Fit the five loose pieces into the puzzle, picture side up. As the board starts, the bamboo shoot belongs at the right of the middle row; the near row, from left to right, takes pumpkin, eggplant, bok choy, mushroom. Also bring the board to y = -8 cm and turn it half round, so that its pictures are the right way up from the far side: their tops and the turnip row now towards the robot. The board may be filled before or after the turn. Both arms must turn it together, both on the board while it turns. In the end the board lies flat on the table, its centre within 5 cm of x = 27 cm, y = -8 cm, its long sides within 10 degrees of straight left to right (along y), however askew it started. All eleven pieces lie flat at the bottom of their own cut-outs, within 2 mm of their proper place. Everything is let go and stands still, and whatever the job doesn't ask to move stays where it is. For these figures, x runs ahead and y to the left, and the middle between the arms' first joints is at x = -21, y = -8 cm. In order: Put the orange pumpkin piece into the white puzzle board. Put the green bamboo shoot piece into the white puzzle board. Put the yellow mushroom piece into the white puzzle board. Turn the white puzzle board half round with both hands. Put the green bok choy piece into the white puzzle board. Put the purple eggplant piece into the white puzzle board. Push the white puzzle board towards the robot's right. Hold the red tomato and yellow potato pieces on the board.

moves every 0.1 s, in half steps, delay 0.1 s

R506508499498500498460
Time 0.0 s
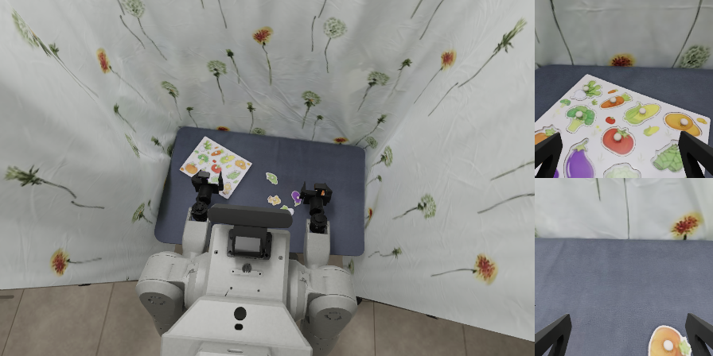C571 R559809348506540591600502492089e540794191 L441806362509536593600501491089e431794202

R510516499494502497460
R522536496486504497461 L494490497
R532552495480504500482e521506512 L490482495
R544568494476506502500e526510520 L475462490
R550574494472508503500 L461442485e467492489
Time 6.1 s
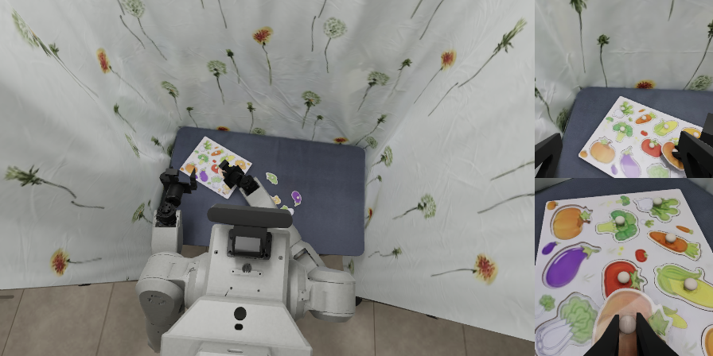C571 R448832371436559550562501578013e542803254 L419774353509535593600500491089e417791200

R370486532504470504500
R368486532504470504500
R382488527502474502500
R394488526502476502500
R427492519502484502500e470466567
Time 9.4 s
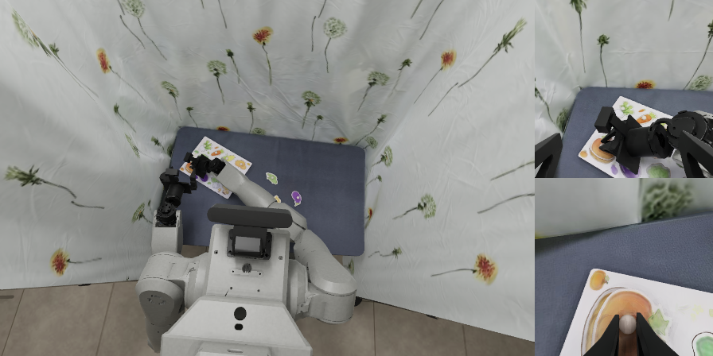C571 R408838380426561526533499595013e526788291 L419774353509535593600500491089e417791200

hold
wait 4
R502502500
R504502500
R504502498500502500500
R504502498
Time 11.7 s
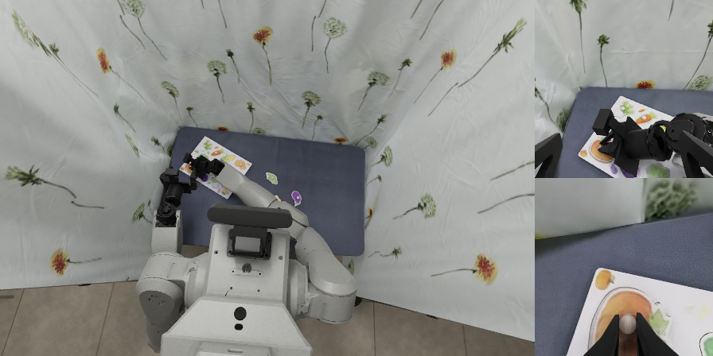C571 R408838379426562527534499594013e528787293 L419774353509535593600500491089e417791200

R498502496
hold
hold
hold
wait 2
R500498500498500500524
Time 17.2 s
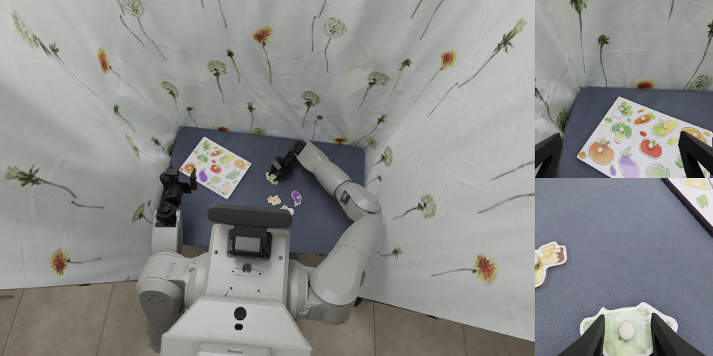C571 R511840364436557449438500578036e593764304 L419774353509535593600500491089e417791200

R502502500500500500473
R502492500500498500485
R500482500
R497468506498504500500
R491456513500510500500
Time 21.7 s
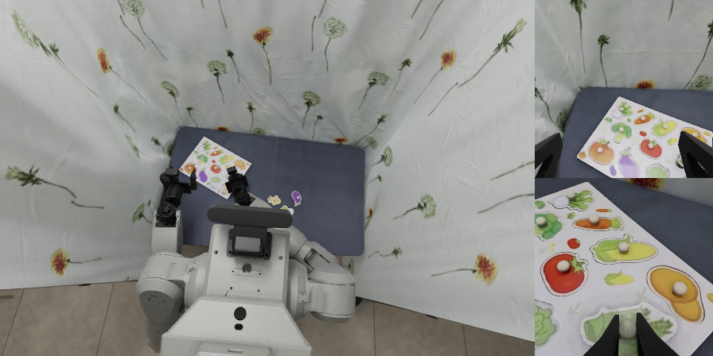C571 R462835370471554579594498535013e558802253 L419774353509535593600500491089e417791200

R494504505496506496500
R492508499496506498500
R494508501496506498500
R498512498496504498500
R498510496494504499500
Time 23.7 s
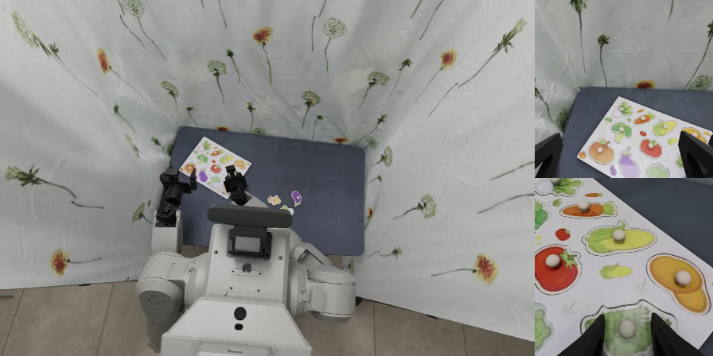C571 R462837370477560576596499529036e551803251 L419774353509535593600500491089e417791200

R534474475500508502500
R555486459500512500500
R577502437498514498500
R590508426496516498500
R599508423496518500500e530494383
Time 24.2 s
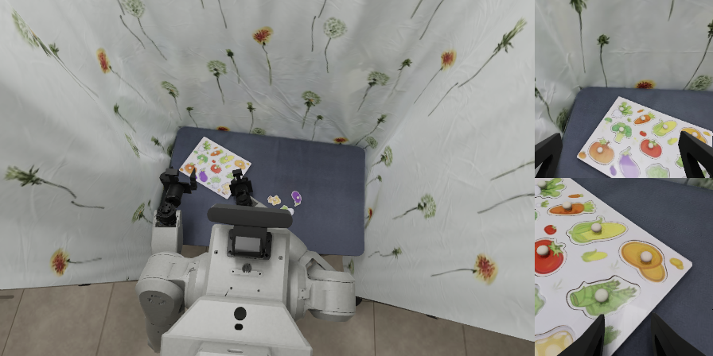C571 R473832361483561578598500521036e556803241 L419774353509535593600500491089e417791200

R597502421498518500500e521490376
R559500444498512500500e519490424 Le500500502
R560500434498512500500e527486423
R543496462500508502500e533488461 Le500500502
R564496456500512500500
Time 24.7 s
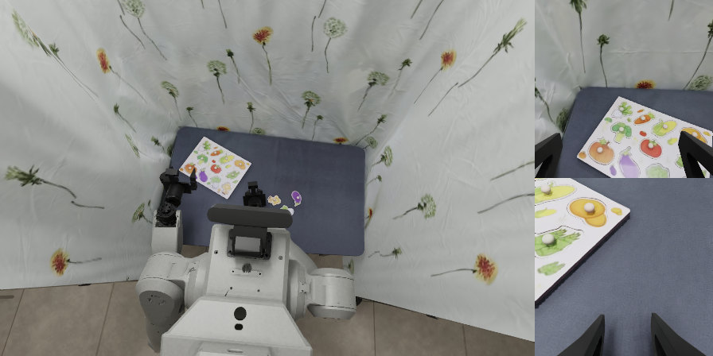C571 R491833347493563577600500510036e563801222 L419774353509535593600500491089e417791200

R538496473500506500500e540488480 Le500500502
R557494459500510500500
R538500471500506500500e540486480 Le500500502
R558496457500512500500
R561500458498512500500
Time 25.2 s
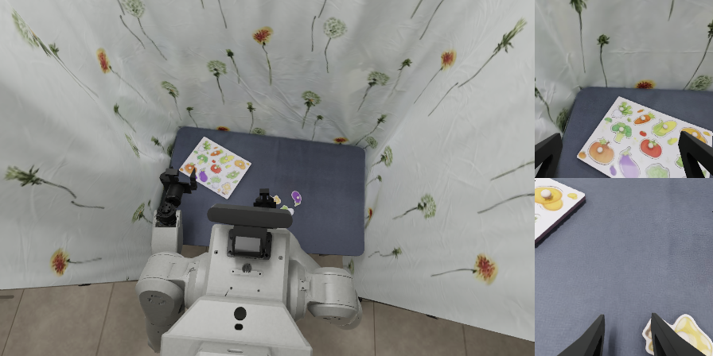C571 R503833339499564577600499502036e572797213 L419774353509535593600500491089e417791200

R566500458500514500500
R540508474500508500500
R523510492e487494471
R509506505e467502473
R501500506
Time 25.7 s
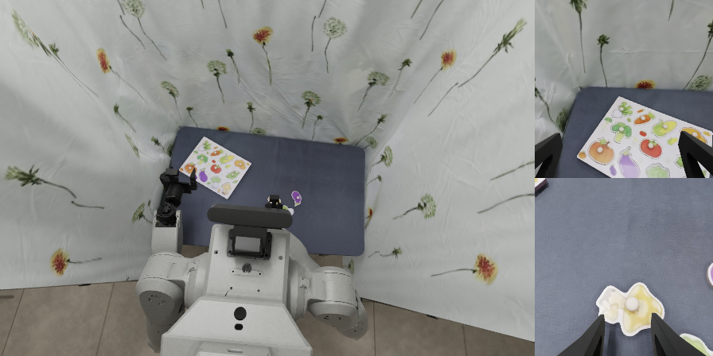C571 R514835334505564577600499494036e577794205 L419774353509535593600500491089e417791200

R490502497
R494500499
R500496502
R500496502
hold
R501506508
R503514514
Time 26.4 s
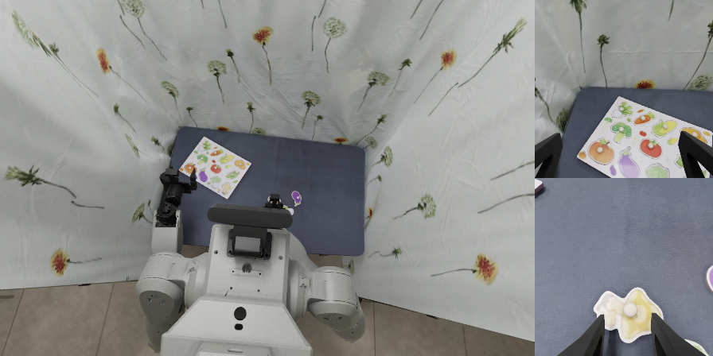C571 R514835334505564577600499494036e573795203 L419774353509535593600500491089e417791200

R504520518e467506493
R504520522e459508492
R501514514
R494516503
R500508502
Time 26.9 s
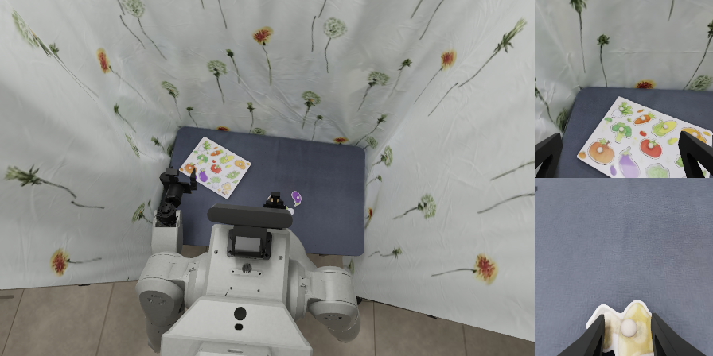C571 R514839338505563577600499494036e568796203 L419774353509535593600500491089e417791200

R500504504e486502495
R500500502e485500493
hold
hold
hold
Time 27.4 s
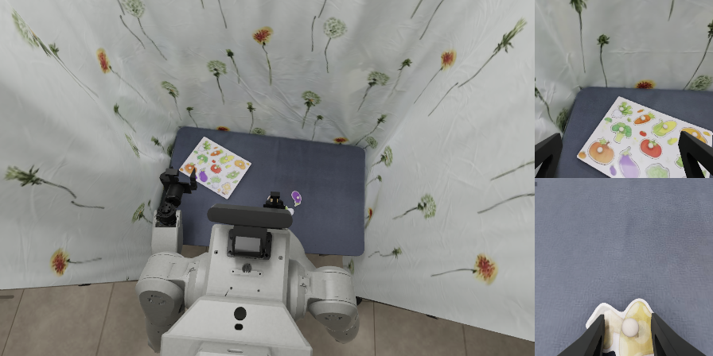C571 R514840338504564577600500494036e566796203 L419774353509535593600500491089e417791200

hold
R502500500498500502473
R502500500500500502473
R502490500500500500485
R500482500e477500486
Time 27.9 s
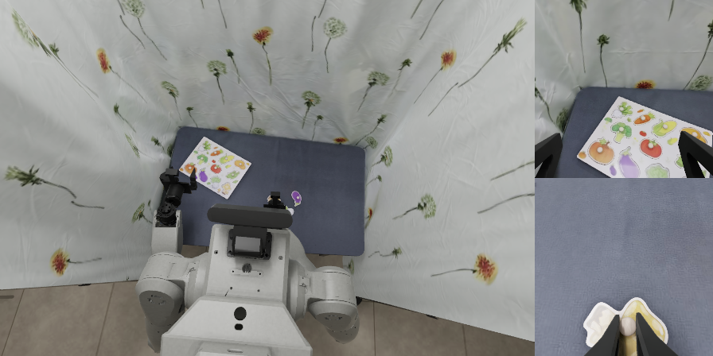C571 R514840338504564577600500494013e566796203 L419774353509535593600500491089e417791200

R492466503500496500500e475500488
R482454506500494502500
R447462513502480504505
R428472525504468502500
R399482537508452501500
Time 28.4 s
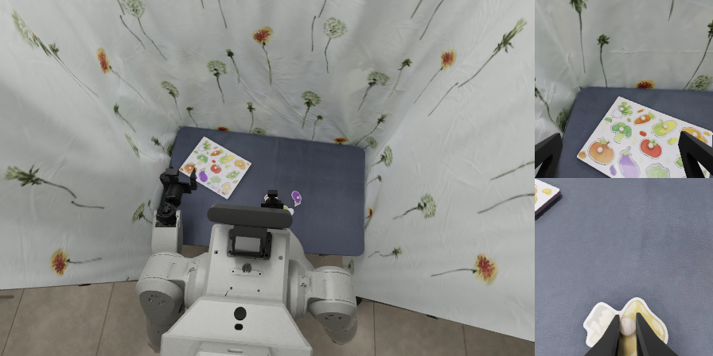C571 R508833338496564577600501504013e564796204 L419774353509535593600500491089e417791200

R390490546510444499500
R380492549510438499500
R374490551508436501500
R362490553508432501500e522508653
R350492554510426501500e513504671
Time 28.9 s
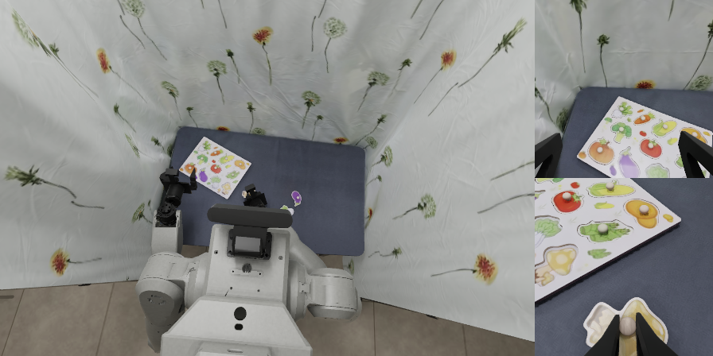C571 R480832345462560570589502546013e572799225 L419774353509535593600500491089e417791200

R356494551508418503500e517492685
R364494548508412503500e520480697
R395492542508406503500e534466694
R423494535508408501500e541454691
R452496528506420499500e541452663
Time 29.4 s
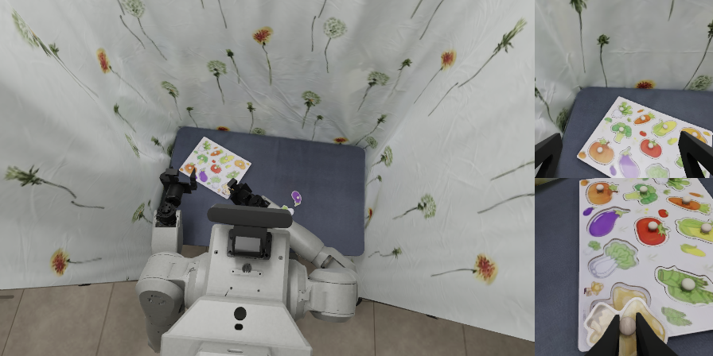C571 R458831350434556550562503579013e575799249 L419774353509535593600500491089e417791200

R476498522506422497500e542446653
R491500517504424498500e539444643
R502498518504438496500e529450616
R510500517504454496500e520460589
R510500519504474496500e509474555
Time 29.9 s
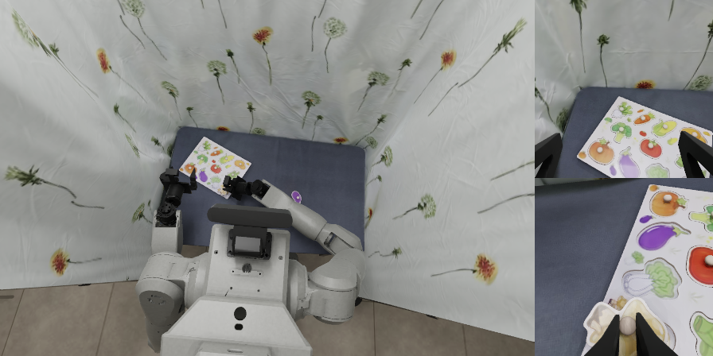C571 R452832350418555516521502598013e580792271 L419774353509535593600500491089e417791200

R505502516504492496500
R498510504501496494500
R495518492497494492500
R496512498499496494500
R497500508
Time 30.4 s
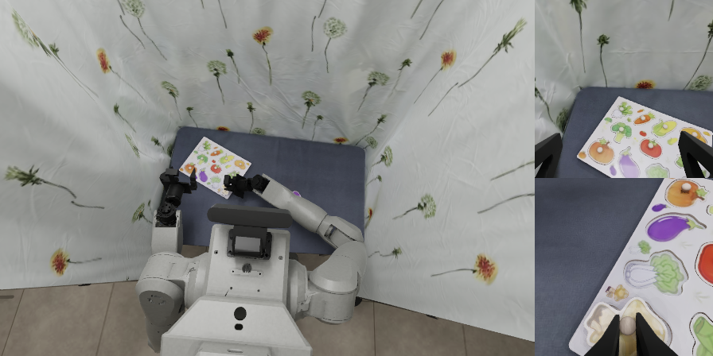C571 R453836350420560509511501599013e581789278 L419774353509535593600500491089e417791200

R499496506
R498498502
R498496502
R498496502
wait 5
R502500504498500496500
R505502508495502490500
R503502506497500492500
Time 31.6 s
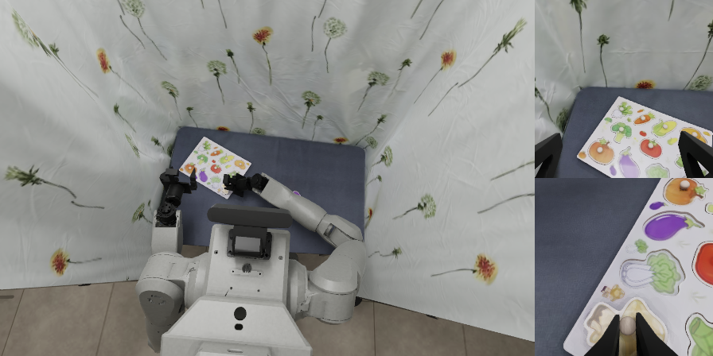C571 R453836352422562509512501599013e580788279 L419774353509535593600500491089e417791200

R498502502500498496500
R498510496500498496500
R498512496498498496500
R498510498498498496500
R500506500
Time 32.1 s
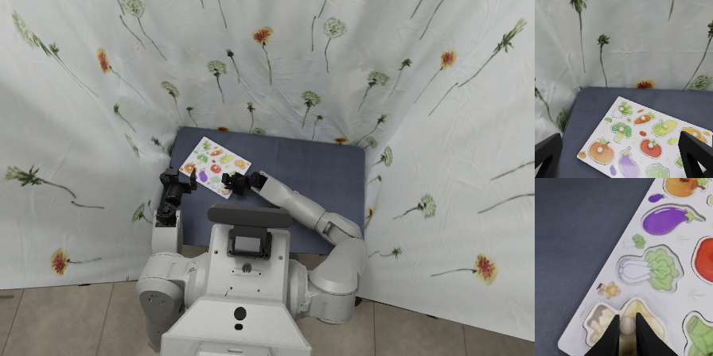C571 R453837352424565507511501599013e579788282 L419774353509535593600500491089e417791200

R500506500500498496500
R500510498
R500508498
hold
hold
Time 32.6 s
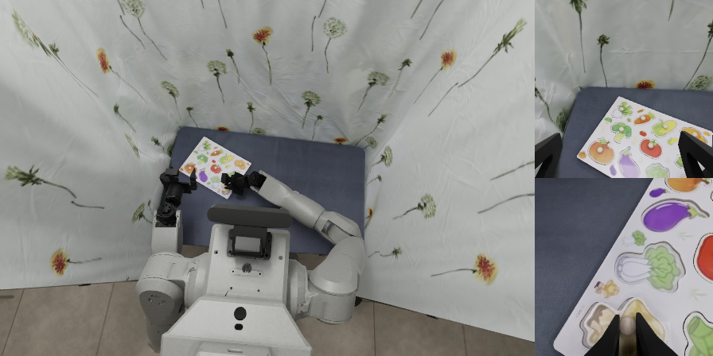C571 R453838352425566507510501600013e579788283 L419774353509535593600500491089e417791200

hold
R500502496
R501504494
R501502494
R499502494
R499502494
R499504494
R499502494
R502502496
R502502496
R502502496
hold
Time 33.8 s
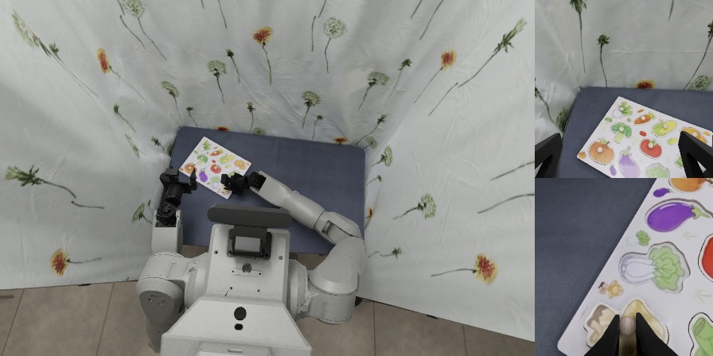C571 R453838352425566506509501600013e579788282 L419774353509535593600500491089e417791200

hold
hold
hold
R502502500
R502502504
R502502504
R502500504
R502500504
R502502504
R502502504
R502500504
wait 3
R502502504
R504502504
R504502504
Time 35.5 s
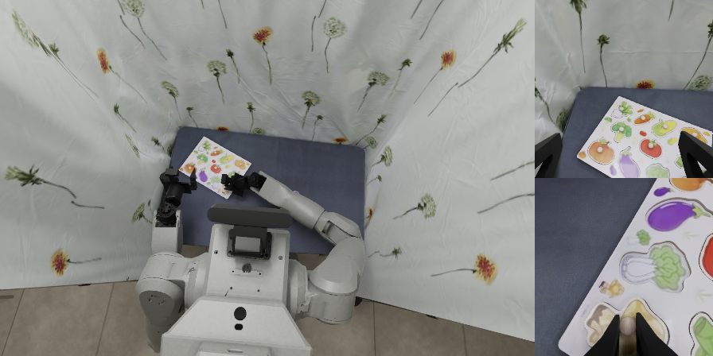C571 R453838352425566506509501600013e579788282 L419774353509535593600500491089e417791200

R505502506
R502502504
hold
hold
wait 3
R500496502502500500514 L498510502498498498460
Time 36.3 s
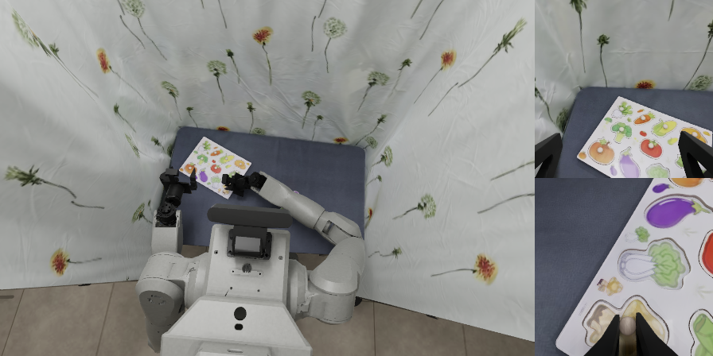C571 R454839352425566506509502600013e579788282 L419774353509535593600500491089e417791200

R500494500504500500514 L494520505498496498460
R500486500502500500510 L489536509496492500460
R500480500 L487554513492488501460
R503466506 L485570517490486499461
R505456514502502502500 L482576522490484499477e521510514
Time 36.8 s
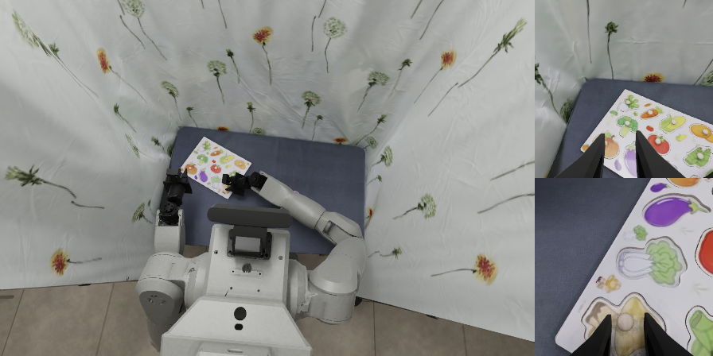C571 R454838352426567507510500600025e580787283 L417781355503538592600500497013e420792201

R520462544502508504500 L478590524488482499500e524512518
R534474565500510504500 L478594524488482499500
R553490594500514504500 L476596524490482499500
R562496611502518504500 L478596524490484497500
R565498621502520504500 L476596526488488497500
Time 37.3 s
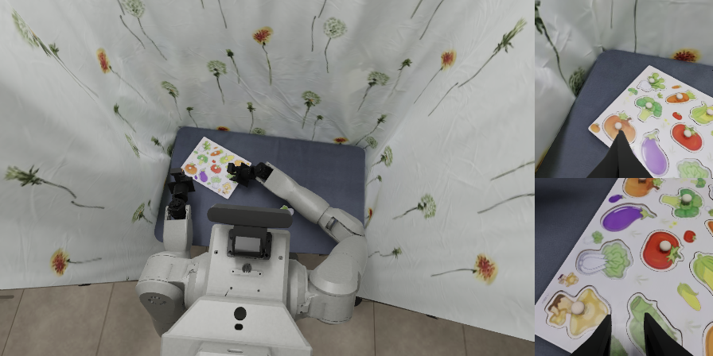C571 R462832366425565513518500598025e581785286 L411804360489547587599500512000e427795205

R563496617500518504500 L476594526488490497500e495514535
R551500600500514504500e482496520 L476588526490494499500e483510534
R535500581503512506500e475500516 L478584524490498499500
R514508545502508504500 L480572520490500499500
R499514516 L484560518492500499500
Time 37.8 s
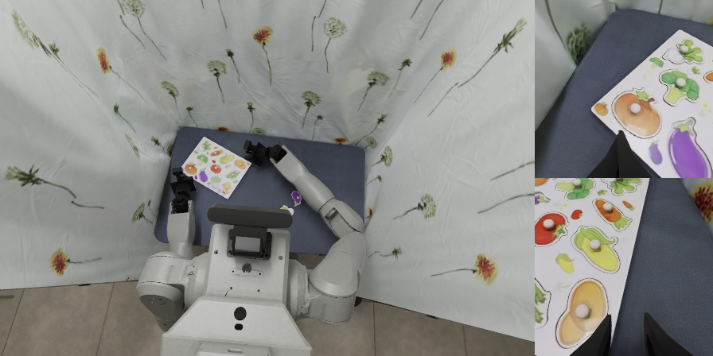C571 R478832393427563526533499595025e579783291 L405827365485556581598500519000e427798212

R494510503 L487542513
R490502499 L491528511498500500500
R491500495 L496514504
R491498495 L498504502
R491496495
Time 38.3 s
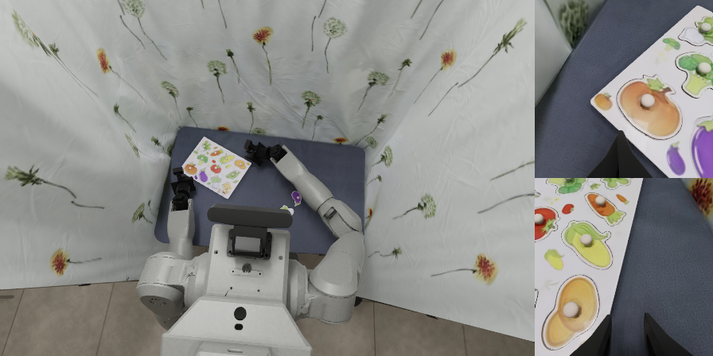C571 R478835394427563526533499594025e578783291 L403835367485559579598500519000e426799216

R492496497
R492496497
R494498497
R496498496
hold
hold
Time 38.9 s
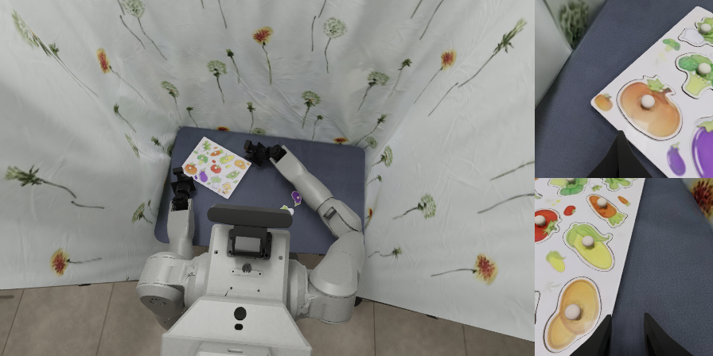C571 R478835394427563526533499594025e578783291 L403835367485559579598500519000e426799216

R494512499500500502475 L496512502
R488524497500500502475 L490524501
R486530495500500500488 L492532499
R489532493 L494530499
R496524498 L498524498
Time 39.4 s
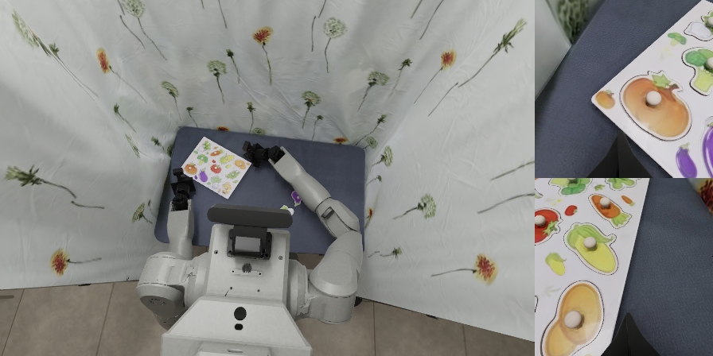C571 R475838394426562525532500595000e576784291 L402839367485559580598500519000e425799216

R502518502 L498518500
R504514502 L498512500
R502512500 L500510500
R500512500 L502512500
R500512500 L502512498
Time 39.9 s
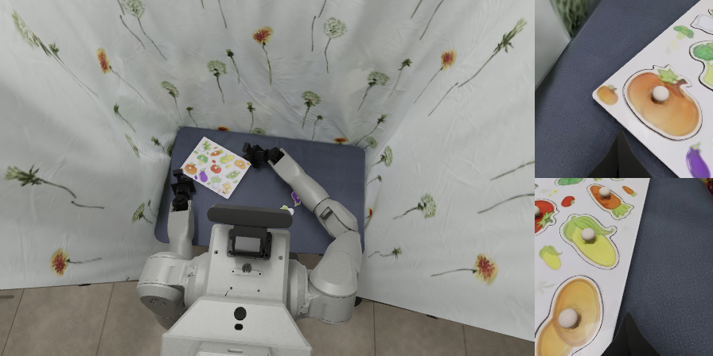C571 R475841394426562525532500595000e575784291 L401841368485558580598500519000e425799217

R500508500 L502512498
R502506500 L502512496
R502506500 L502512496
R502506500 L502512496
R502506500 L502512496
R500506498 L502512496
R500504498 L502512496
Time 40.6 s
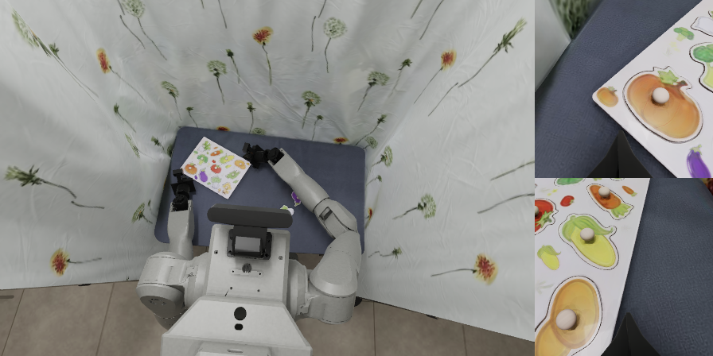C571 R475841394425561526532499595000e574784291 L401841368484557580598500519000e425799217

R500504498 L502512496
R502504498 L502512496
R502504498 L502512496
R500504498 L502512496
R500504498 L502512496
R502504500 L502510496
R500504498 L502510496
L502510496
R500490496 L504496498
R499476494 L504480500
R499484492 L506486501
R498494496 L505494506
R501502494 L503496510
R501506486498502502500 L503492512502502500500
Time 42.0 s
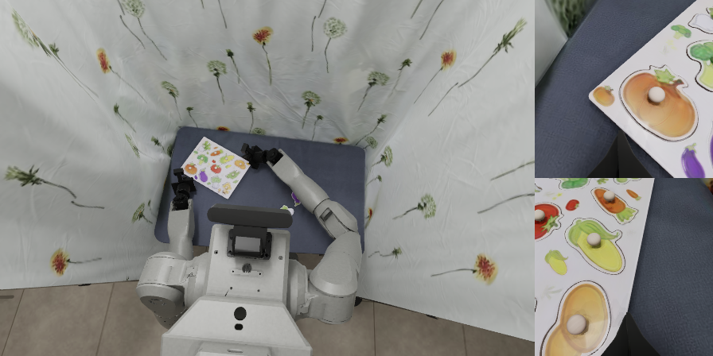C571 R474840392426562526533499595000e575785290 L402841368485560579598500519000e425799218

R504502478498504502500 L500490518502506500500
R507498469498504502500 L496490520500508500500
R512500457498506502500 L490490527500510500500
R516500450498510502500 L493490535500512500500
R517502442498512502500 L500492544500516500500
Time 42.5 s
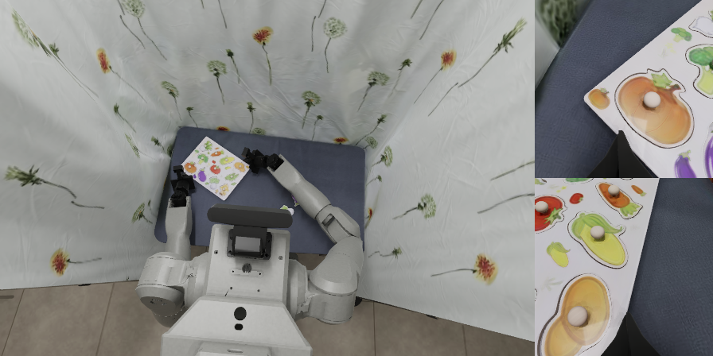C571 R475841387428562531538498592000e578787284 L401841372490560579599500513000e420800222

R516500436498514504500 L507492552500518500500
R516500434496514504500 L515492557500520500500
R516502434496514504500 L521494558500520500500
R517500438498512502500 L531494559500520498500
R519500440498514502500 L540494561500520498500
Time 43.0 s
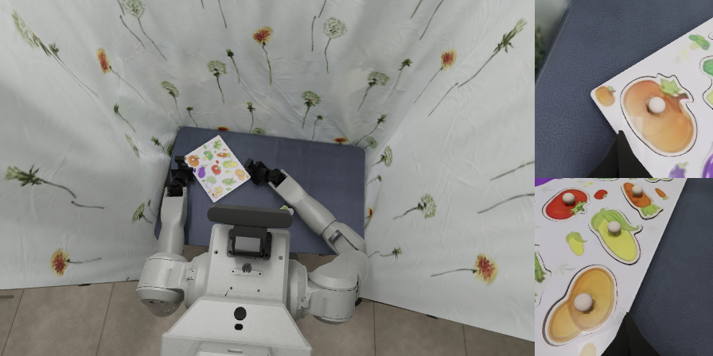C571 R479841374432560541550498586000e584791268 L404841384502561579600501497000e410800233

R519500442496514504500e511514425 L549494558500522500500
R515500440498514504500e507514423 L553492555500522500500
R509498441498514504500 L555494551498520500500
R505498439498514504500 L555494549500520500500
R501498442498514504500 L560492545500520500500
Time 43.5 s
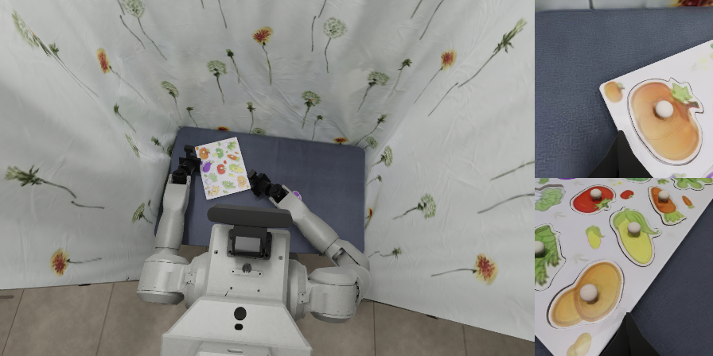C571 R482841361437559551562498579000e586795251 L415841397516562577598500480000e405799246

R497498440498514504500 L564492538500520500500
R493498442498514504500 L565492534500520500500
R491498441498514504500 L567492532500520500500
R487498445500514504500 L571492528500520498500
R481496447500514504500 L570492524502520500500
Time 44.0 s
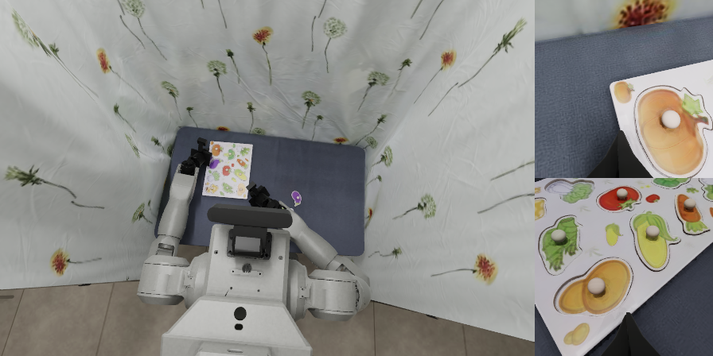C571 R482841348444557560572499569000e584796236 L431841405528563572593500464000e404799258

R476494452500514504500 L570492520502520500500
R474494454498512504500 L570492516502520500500
R475492464498512504500 L561494513500518498500
R477492472500512504500e464506455 L555494509500516500500
R480492478500508504500e469504465 L543492506502512500500
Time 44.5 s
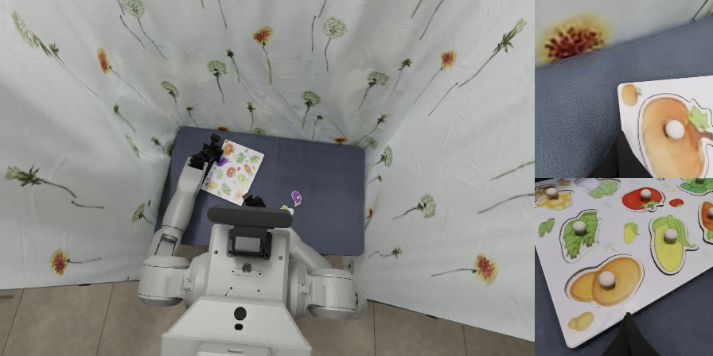C571 R478841338453556568582498558000e578798223 L448841409540564566585499448000e404798266

R480494478498506504500 L536494503502510500500
R489492491 L526494502502506498500
R494492499 L518496500
R498494502 L512496499
R500494504 L510496499
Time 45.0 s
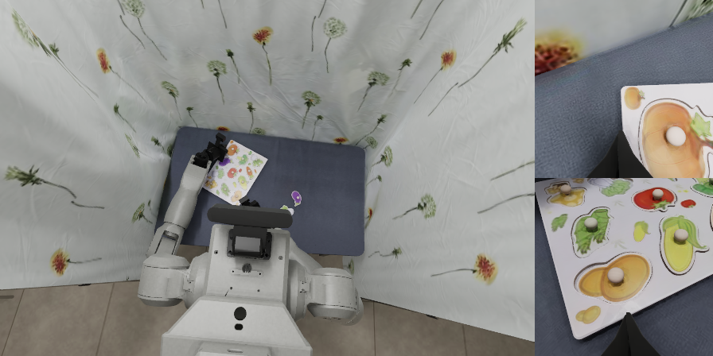C571 R475841335454556569583500555000e573798218 L452841409543563564583500445000e405797269

R500494504 L510496497
R500494504 L510496499
R500494504 L508498499
R500494504 L506498499
R500496502 L504498498
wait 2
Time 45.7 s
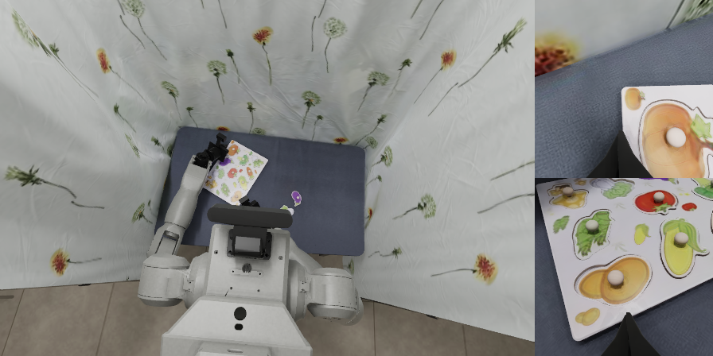C571 R475841335454556569583500556000e573798218 L453841409543563564583500444000e405797268

hold
R500488502 L500492500
R500478502 L500482500
R503462508 L495466492
R508452517500498500500 L491454487502496500500
R516460547500490500500 L476466460502486500500
R523472574500482500500 L464482437502476502500
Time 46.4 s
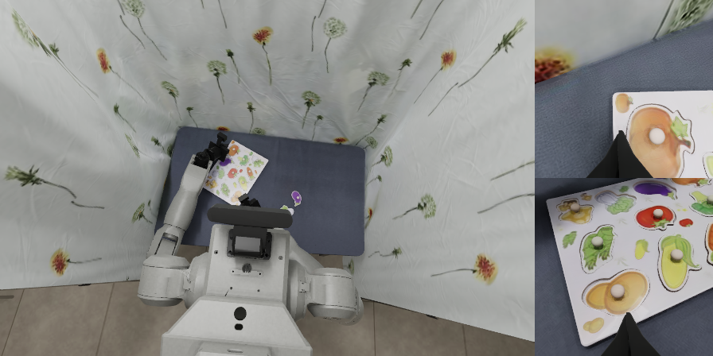C571 R473832336450556566580502559000e575798223 L453833406542562566585500447000e406798262

R540484613502478496500 L461504401500468500500
R550490634503474494500 L467516378498464496500
R547494638499468494500 L458512369500458496500e554510339
R549494648499464494500e541470661 L443506363502452498500e565500327
R550494650499466494500e534464660 L435500353502448498500e576490320
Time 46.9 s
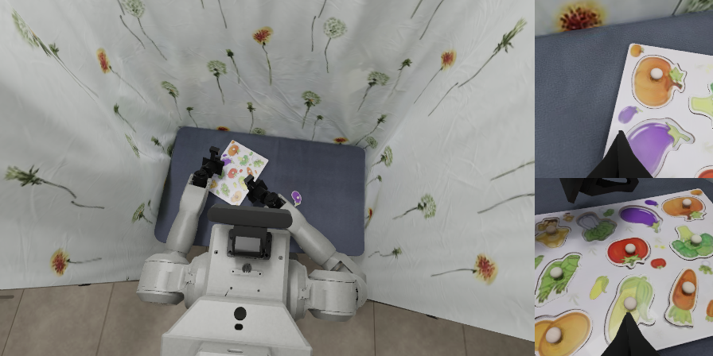C571 R480831356440558555568502573000e582797243 L445833388526562574595500467000e411801240

R542492629501472494500e524466634 L452502388502462498500e560488366
R540490627502472496500e518462631 L449504378502458498500e572478359
R534490605502478496500e512466607 L464504415500472498500e550482405
R536492605502478496500e506464606 L462504411500470500500e557476402
R527492582502484496500 L473498446502480500500
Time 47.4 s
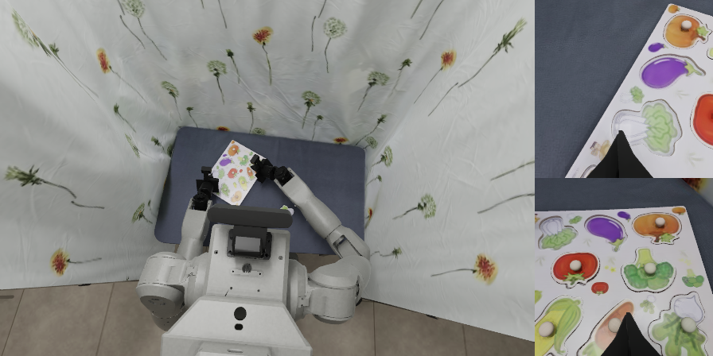C571 R486831378431560540552502586000e586791267 L436834365505561579600500494000e423798214

R527494582502484496500 L464494433502474500500
R513496559502484498500 L476500454500482500500
R514506561502484498500 L473500446502480500500
R519504573502484498500 L471504442502478502500e521474446
R517512557502488496500 L472504454500480502500e508480459
